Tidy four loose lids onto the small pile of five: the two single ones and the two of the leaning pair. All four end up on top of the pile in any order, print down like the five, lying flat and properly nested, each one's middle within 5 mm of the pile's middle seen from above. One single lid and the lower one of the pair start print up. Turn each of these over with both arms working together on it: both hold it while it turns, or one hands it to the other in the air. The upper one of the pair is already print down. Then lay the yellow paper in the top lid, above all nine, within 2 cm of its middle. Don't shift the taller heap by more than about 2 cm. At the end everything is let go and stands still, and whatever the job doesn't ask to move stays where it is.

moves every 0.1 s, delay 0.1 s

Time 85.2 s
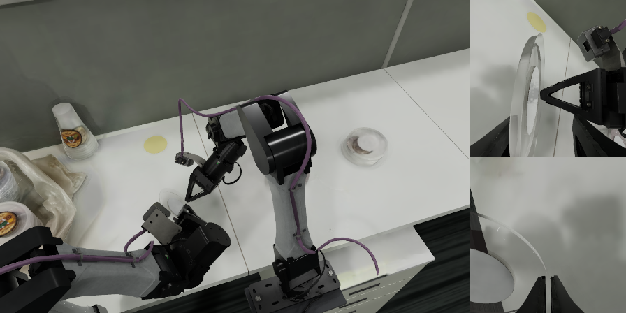C551 R467693374437566459521565573003 L466679357481538590563434541040

R502498505 L495506494498500504500
R504495512500502499498 L496505492498500504500
R517490521500509492498 L499503486498499503500
R529485526501516486498 L502501480499499503500
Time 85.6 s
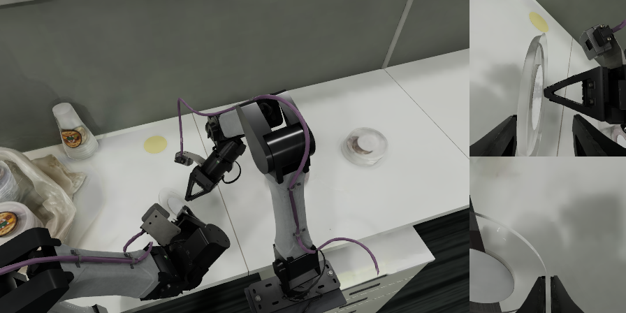C551 R468693377437567460523564573003 L466680356481539590564435542040

R546483526500527477498 L502499479
R554479524501533472498 L501496482501498502500
R559478520500538469498 L498495488501497502500
R563484514498541467498 L497495491501497502500
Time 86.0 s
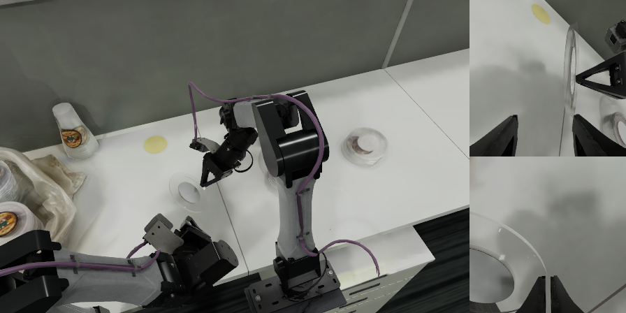C551 R481688386446582480555553564003 L468680349482541590565436542040

R568491510495543467498 L496495496501497502500
R571494508494544467498 L497495498502498502500
R575494508495543468498 L497496500502498503500
R578492508496543469498 L499495500502499503500
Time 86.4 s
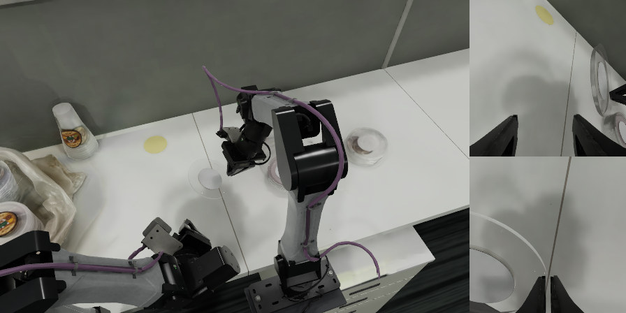C551 R500687391468595494589532533003 L468680348481541589564436543040

R584492509497538472498 L499496500501499503500
R589491511498534475498 L500496500501499503500
R588495512500523483498 L500496501
R584501510500513489498
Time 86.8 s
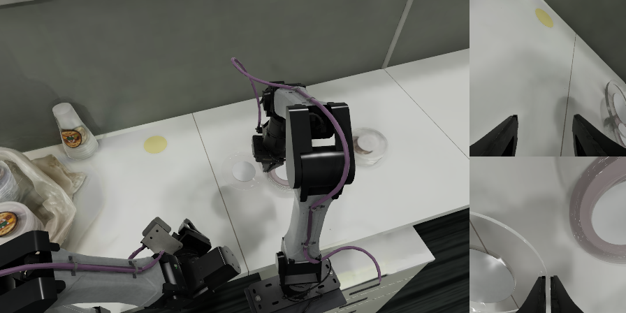C551 R525686395490599499599510497003 L468679348480540590564436543040

R568511506499505494498
R553516506500499496498 L499502500
R533514507501496497498
R520510508503496498498
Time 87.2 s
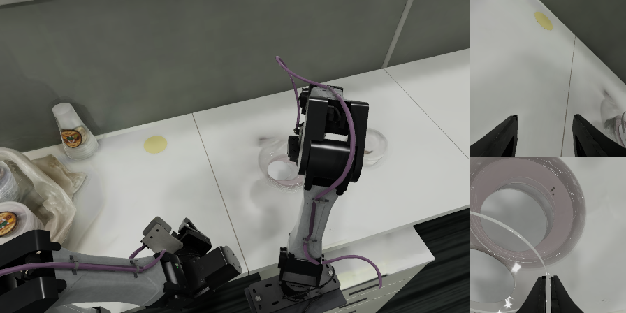C551 R544692395494600496599506490003 L467679348479539589565437543040

R511504507503497498498
R508500504502498499498
R505499501
R505499500
